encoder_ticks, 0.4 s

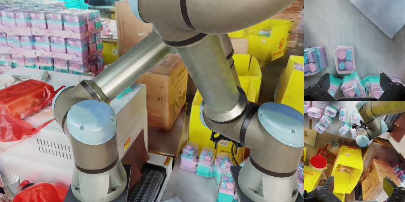R joints 45 -126 110 -96 -71 -40, 378 -293 957, 49 -1 -87, 1 100 -1, 87. L joints 33 -29 89 -151 -90 -36, 475 -251 295, 0 1 -100, 34 94 0, 88. Camera -564 69 1079, 89 2 -45, 3 -100 0
2563,611,3295,957,1242,1597,87,2426,1718,3063,335,1018,1639,88

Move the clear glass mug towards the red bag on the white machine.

2563,611,3295,957,1242,1597,88,2482,1540,3191,385,1018,1780,88
